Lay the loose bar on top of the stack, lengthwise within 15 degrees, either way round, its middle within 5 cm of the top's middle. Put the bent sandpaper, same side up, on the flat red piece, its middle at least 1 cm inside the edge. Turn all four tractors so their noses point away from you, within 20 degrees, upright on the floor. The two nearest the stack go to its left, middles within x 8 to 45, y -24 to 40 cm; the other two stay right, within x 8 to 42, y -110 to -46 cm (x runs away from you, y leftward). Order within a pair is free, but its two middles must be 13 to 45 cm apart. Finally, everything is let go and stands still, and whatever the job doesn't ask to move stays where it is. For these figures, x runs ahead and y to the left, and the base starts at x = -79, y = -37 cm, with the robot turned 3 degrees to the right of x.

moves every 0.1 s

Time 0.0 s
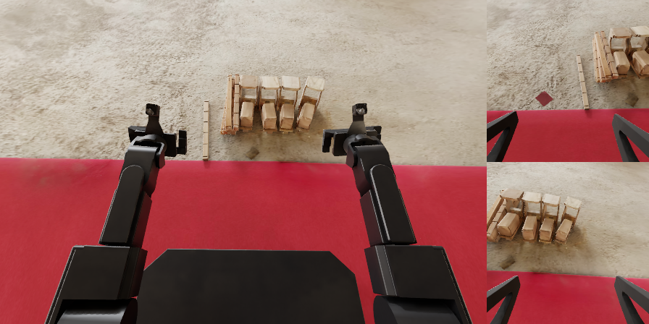C560 R576628350510554584599485498099e580605232 L444630351496554584599511497100e433606233

B504502499
R496498501 B509503496
R496498501 B514505494
R498498501 B517506494
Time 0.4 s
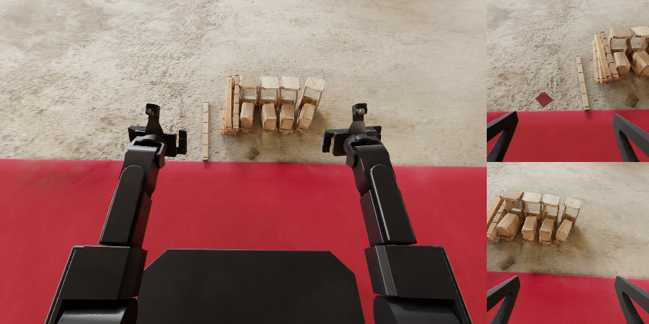C560 R576628350510554584599485498099e580605232 L444630351496554584599511497100e433606234

R499498501 B519507492
B519507492
B519507492
B519507492
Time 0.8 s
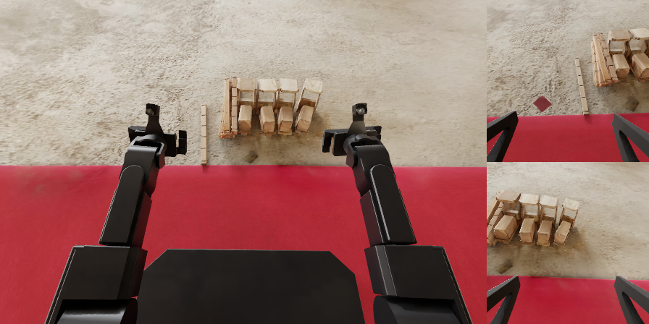C561 R577629350509554584599485498099e581606232 L445631350496554584599511498100e434606233

B519507492
B519507492
B519506492
B519506492
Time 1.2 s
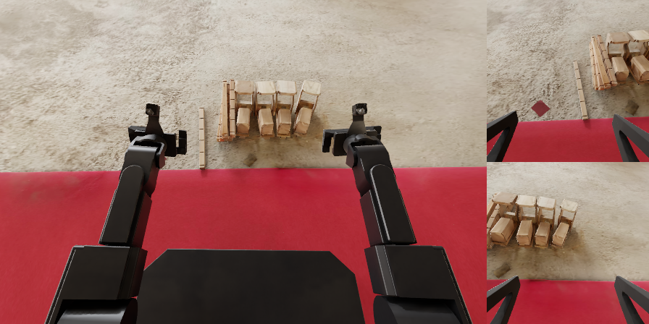C561 R579630351509554584599485499099e584606233 L447631351496554584599511498100e437607233

B519506492
B519507492
B519507492
B519507492
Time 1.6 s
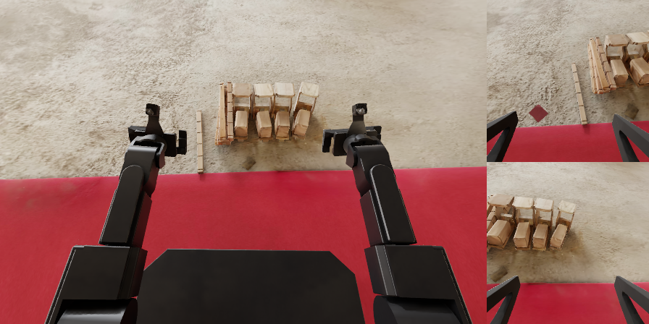C562 R578632346510554584599485497099e581608228 L445634347497554584599511497100e434609230

B519507492
B519507492
B519507492
B519507492
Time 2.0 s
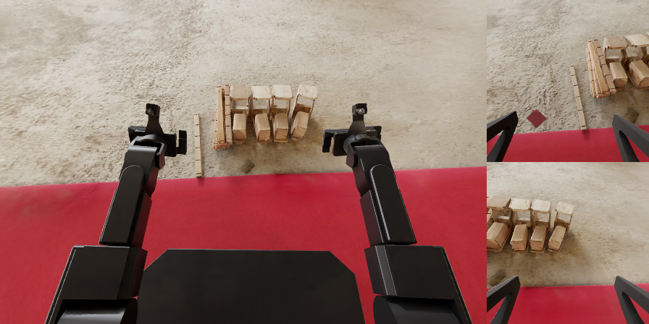C561 R576630347510554584599485498099e579606229 L444632349497554584599511497100e432607231

B519507492
B519507492
B519507492
B519507492
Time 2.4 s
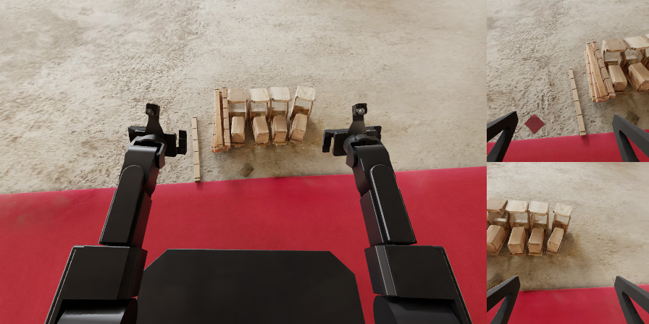C561 R575628348509554584599485498099e579604230 L442630348496554584599511498100e432605231

B519507492
B519507492
B519507492
B519507492
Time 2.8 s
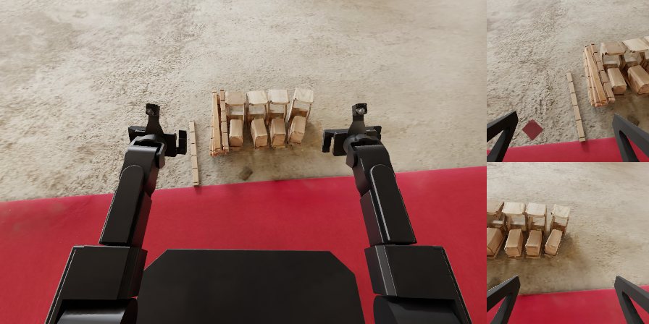C561 R574627350508554584599485500099e580604233 L442629348494554584599511499100e433605231

B519506492
B519506492
B519507492
B519507492
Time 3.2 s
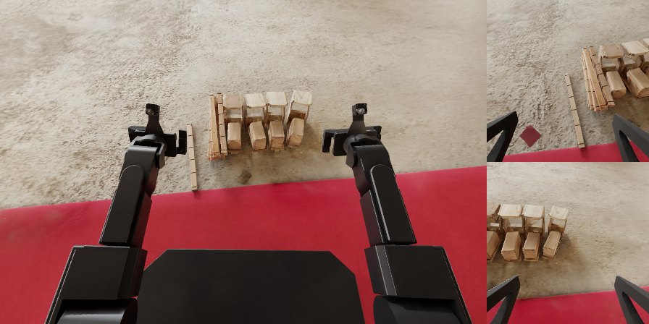C561 R573630350509554584599485498099e577606232 L441631350496554584599511498100e430607233

B519507492
B519507492
B519507492
B519507492
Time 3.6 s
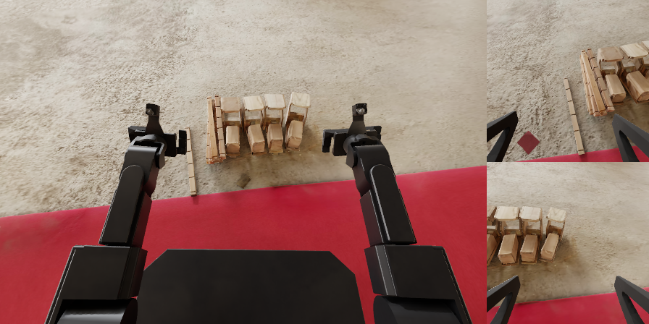C561 R580628355509554584599485499099e585604237 L448629355496554584599511498100e438605237

B519507492
B519507492
B519507492
B519507492
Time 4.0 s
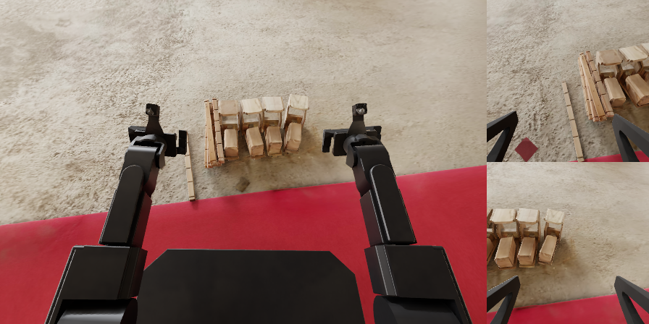C561 R576631350509554584599485499099e581608232 L444633350496554584599511498100e434609232

B519507492
B519507492
B519507492
B519507492
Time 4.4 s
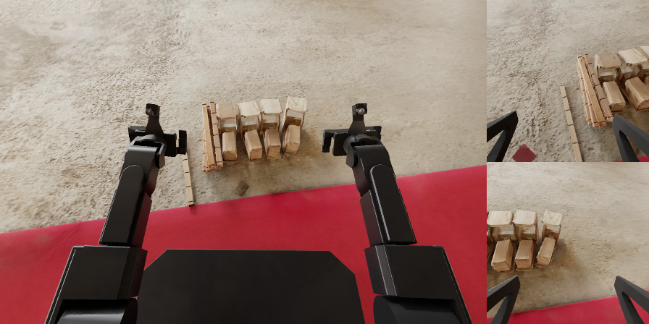C561 R573630350509554584599485499099e578607232 L441632350496554584599511498100e431608233

B519507492
B519507492
B519507492
B519507492
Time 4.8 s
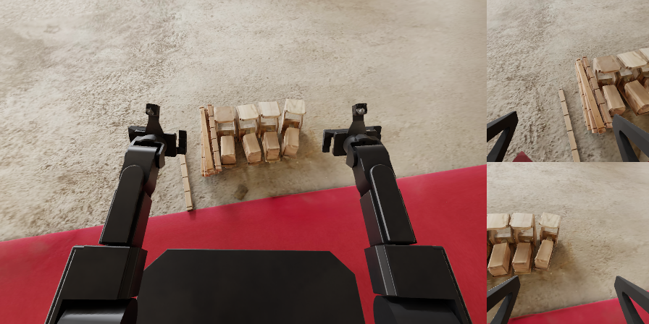C561 R576629348509554584599485498099e580606231 L444631349496554584599511498100e433606231

B519507492
B519507492
B519506492
B519506492
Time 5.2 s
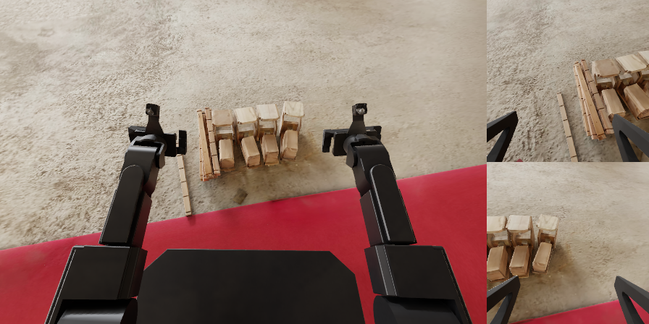C561 R575628350509554584599485499099e580605233 L443630350495554584599511498100e433605232

B519507492
B519507492
B519507492
B519507492
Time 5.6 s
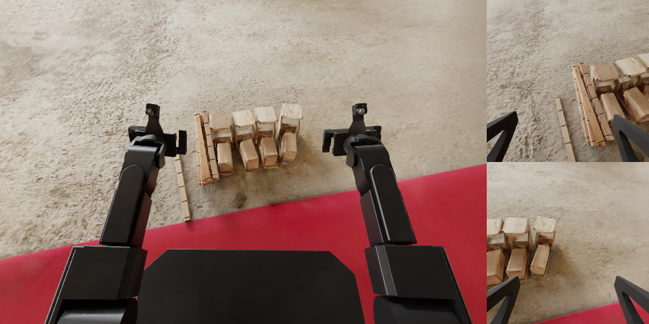C561 R576630352508554584599485499099e581606235 L444631351495554584599511499100e434607234

B519507492
B519507492
B519507492
B519507492
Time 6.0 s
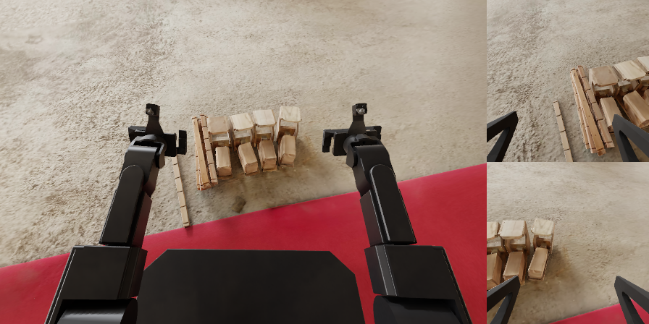C561 R576629349510554584599485497099e579605231 L444631351497554584599511497100e432606234

B518507492
B518507492
B518507492
B519507492
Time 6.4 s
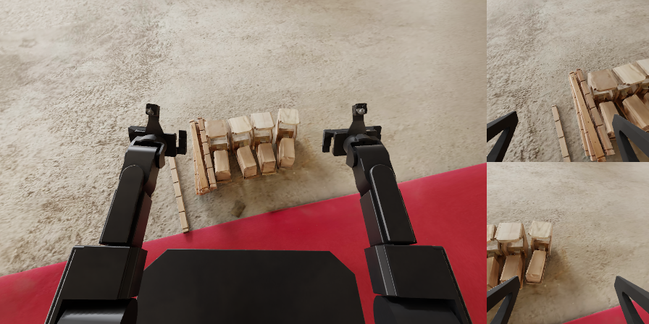C561 R580629351509554584599485499099e584605233 L448630351496554584599511498100e437606233

B519507492
B519507492
B519507492
B519507492
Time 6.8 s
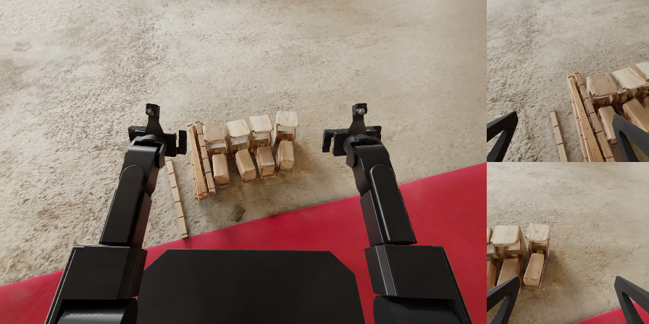C561 R578629351508554584599485500099e584605233 L446630349494554584599511499100e437606231

B514505494
B509504497
B505502498
hold
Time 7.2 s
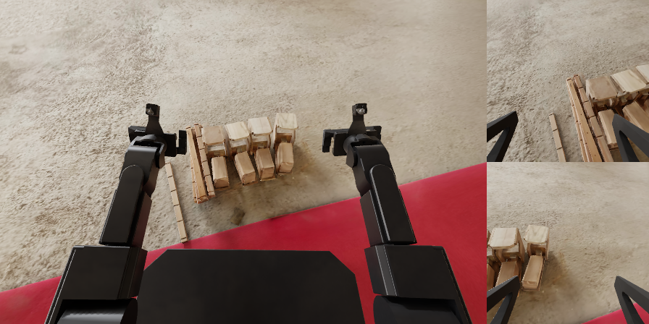C561 R576627352508554584599485500099e582604234 L444629351495554584599511499100e434605233

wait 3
R500507500e500507500 L500507500e500507500
R500514500e500514500 L500514500e500514500
R500521500e500521500 L500520500e500521500
R500527500e500527500 L500526500e500527500
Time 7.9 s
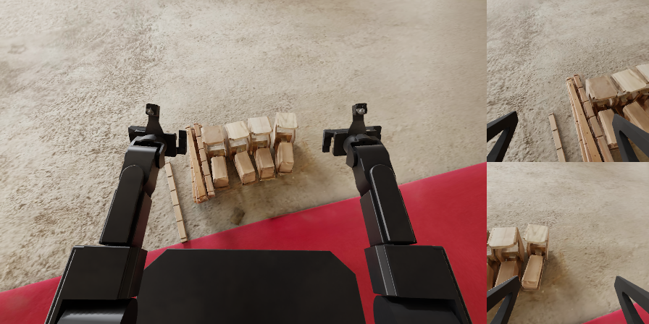C561 R578626347509554584599485499099e583602230 L445627347496554584599511498100e435603230

R500532500e500531500 L500531500e500531500
R500535500e500535500 L500535500e500535500
R500540499e500539500 L500538500e500539500
R500544499e501543500 L499542499e499542500
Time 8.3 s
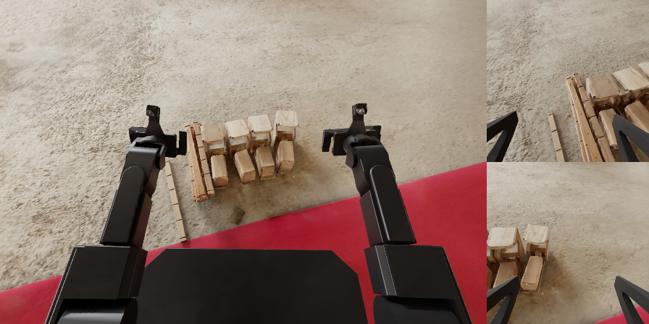C560 R577630350509552585599485499099e581606231 L444633350496553585599512497100e434607232

R499547498e501546500 L500542499e499546500
R499547498e501550500 L500542499e499550500
R499546498e502554500 L502541499e499554500
R500546498e503558500 L502542499e498558500
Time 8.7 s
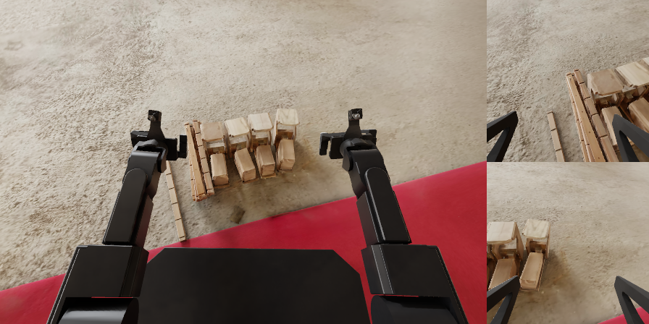C561 R576634350508552585599485500099e581606232 L444637349495553585599512498100e435607231

R501546498e505561500 L502542499e497562500
R501546498e506565500 L502542499e496566500
R501539498e506562500 L502534499e495562500
R500532498e507559500 L502527500e494559500
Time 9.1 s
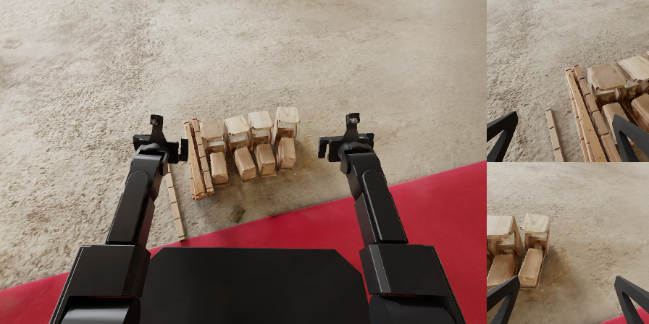C560 R578639350510553584599485497099e578608232 L445641353497553584599512495100e434608236

R500533499e507563500 L502528501e494563500
R500530499e507560500 L502525501e494560500
R500534499e507564500 L502529501e494564500
R500531499e507561500 L502526501e494561500
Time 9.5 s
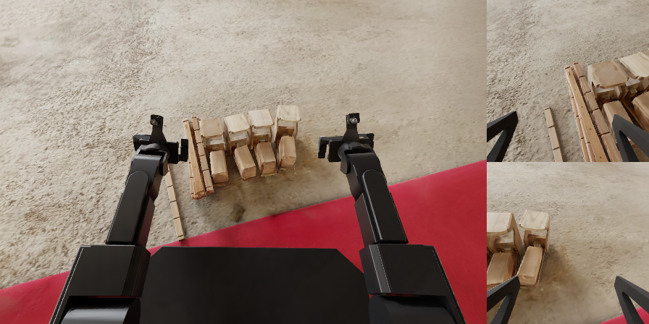C561 R573638351508553584599485500099e578607233 L441640349495554584599512499100e434607232

R500535499e507565500 L502530501e494565500
R500531499e508562500 L502527501e494562500
R500529498e508559500 L502524500e494559500
R500532499e508563500 L502528501e494563500
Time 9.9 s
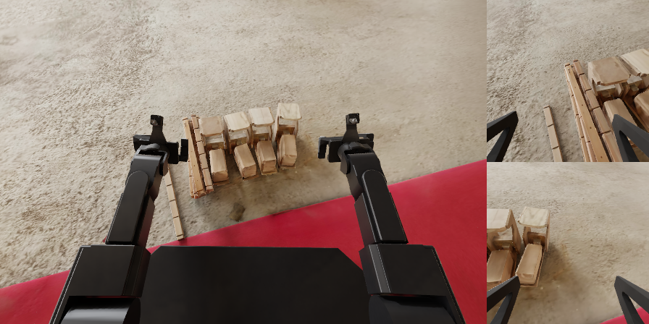C561 R573638349508553584599485499099e576607231 L440641348495554584599512498100e432607231

R500529500e508560500 L503525501e494560500
R500534499e508564500 L502530501e494564500
R500531499e508561500 L503527501e494561500
R500534499e508565500 L502531500e494565500
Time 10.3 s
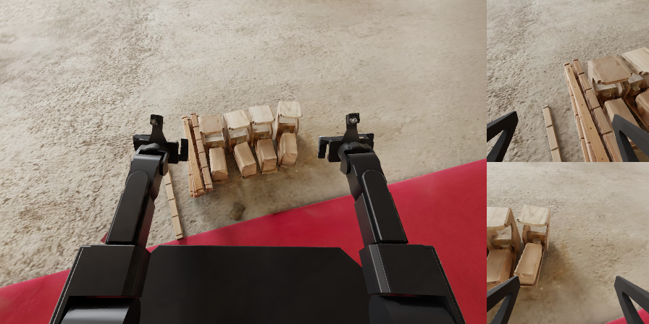C561 R578640349508553584599485499099e581608231 L445642348495553584599512498100e437609231

R500531499e508562500 L503527501e494562500
R500529499e508559500 L502525500e494559500
R500532499e508563500 L503528501e494563500
R500530499e508560500 L503525501e494560500
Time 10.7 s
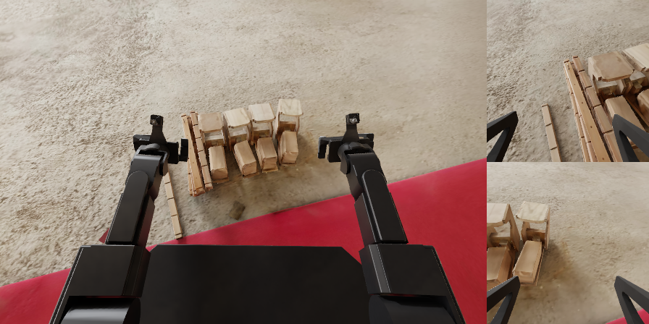C561 R575640351508553584599485500099e578608233 L442642350495554584599512498100e434609233

R500534499e508564500 L503529501e494564500
R500530500e508561500 L503526501e494561500
R500534499e508565500 L502530501e494565500
R500531499e508562500 L503527501e494562500
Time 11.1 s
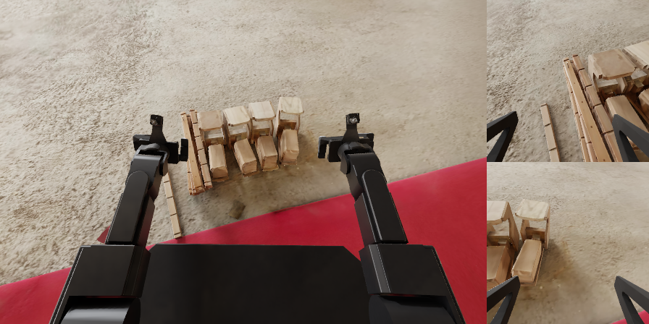C561 R578640349509553584599485499099e581609231 L445642349496554584599512498100e436609232

R500529498e508559500 L503524500e494559500
R500526499e508557500 L503522501e494557500
R500524500e508555500 L503520501e494555500
R500522500e508553500 L502519501e494553500
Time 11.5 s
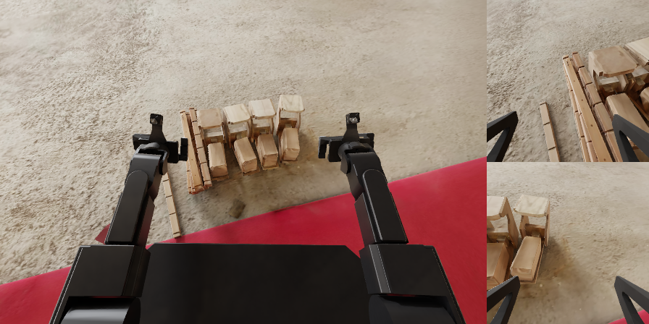C561 R576636353508554584599485500099e580605235 L443638351494554584599512499100e436606234

R500522500e507551500 L502519501e494551500
R499522500e507549500 L501520501e494549500
R499522501e507547501 L501520501e494547500
R500522500e506545500 L501520501e494545500
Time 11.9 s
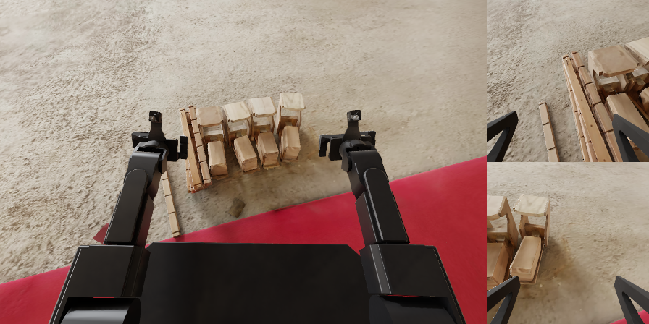C561 R576635349509554584599485499099e578607231 L443637349496554584599512498100e434607232

R500522500e506543500 L502520501e495543500
R500522500e506541500 L502520501e495542500
R501522500e506539501 L502520501e495540500
R501522500e506537501 L501519501e495538500
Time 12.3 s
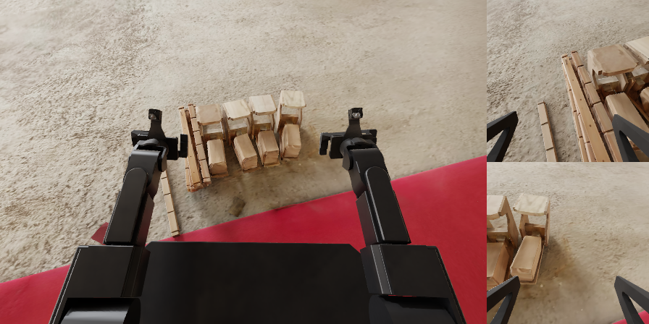C561 R574633349509554584599486499099e577607232 L442636349495554584599511498100e433607232

R501522501e505535501 L500519500e495536500
R500522500e505533501 L499519500e495534500
R500522500e504532500 L499519501e495532500
R500521500e504530500 L498520501e496529501
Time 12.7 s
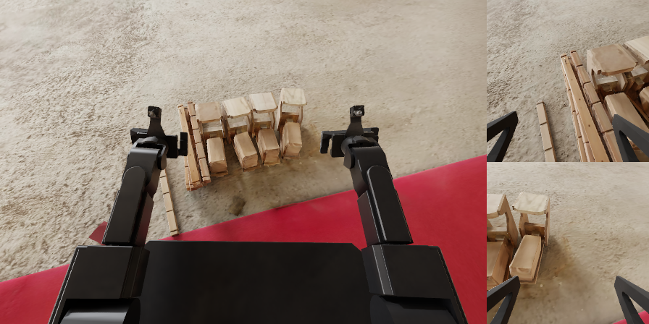C561 R578628349510554584599486498099e581603231 L447630350496554584599511497100e436604233

R501521500e503527500 L498519501e496527500
R501520500e503524500 L498518500e496524500
R500519500e503521500 L498516501e497521500
R500518500e502518500 L499516500e497518500
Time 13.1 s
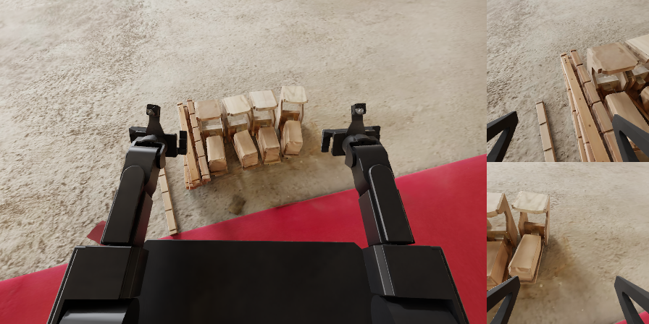C561 R575630351508553584599486499099e580607234 L443632350495554584599511499100e434607233

R500516500e502515500 L499514500e498515500
R501513500e502512500 L499510500e498512500
R501510500 L498507501
R501507500 L498504501
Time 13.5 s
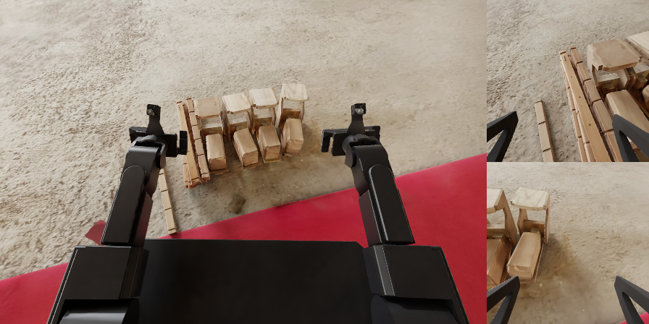C562 R575636346509553584599486499099e579613228 L443638346495554584599511498100e434613228

R501505500 L498502500
R501504500 L498501500
R501505499 L498501500
R501505499 L498501500
R501504499
R501503500 L498501500
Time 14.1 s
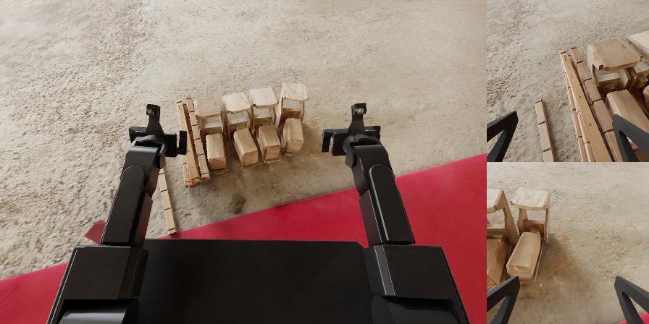C562 R575636346509553584599486499099e579612228 L443638346495554584599511498100e434613228

R500503500
R500503499
R500504499
R500503500
R500502500
R500502500
R500502500
hold
R500502500
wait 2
L504501497498502503500
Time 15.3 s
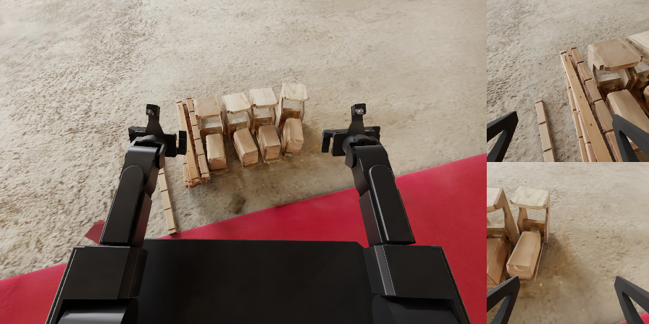C562 R575636346508554584599486499099e580612228 L443638345495554584599512498100e433613228

L508501495495505507500
L516499490491510514500
L523498486488515519500
L531495483486521521500
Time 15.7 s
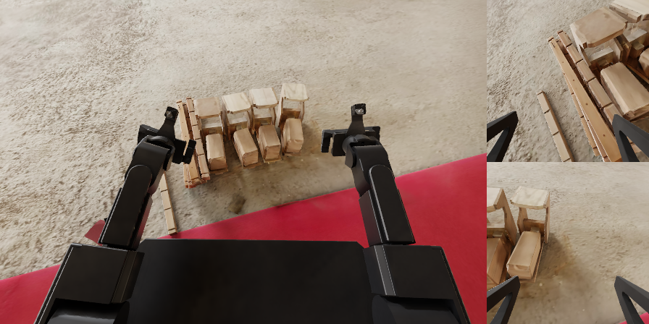C562 R575636346508554584599486499099e580612228 L450640339496568573592531477100e428612230

L534495480483525523500
L535492483484528523500
L536489487486529521500
L536499486485530518500
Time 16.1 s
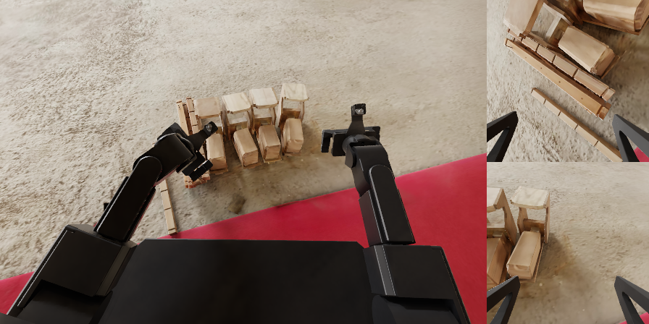C562 R575636346508554584599486499099e580612228 L465641329498585553560543433100e421607239

L536511483484532516500
L533528483483532515500
L531543482482532514500
L531554480480533512500
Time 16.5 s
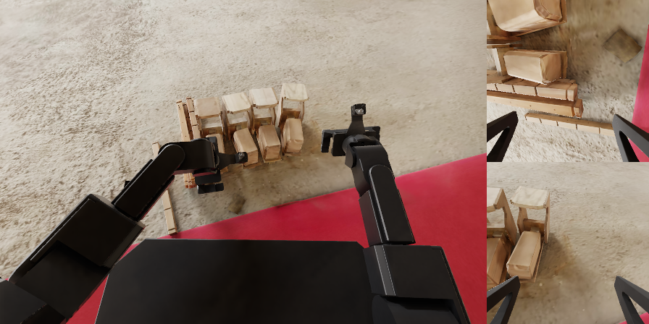C562 R575636346508554584599486499099e580612228 L478653319500595530509530405100e422603254

L534557479480534509500
L536557482482531506495
L533557484484529505495
L522551487488521505500
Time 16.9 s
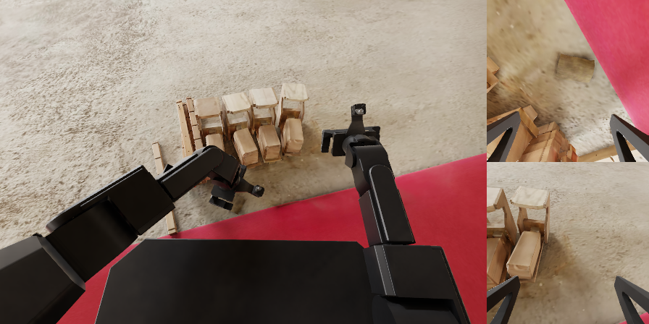C562 R575636346508554584599486499099e580612228 L492675311503600506464506407094e433598270

L513544492492515505500
L507531496495508503500
L501520500498502503500
L502509504
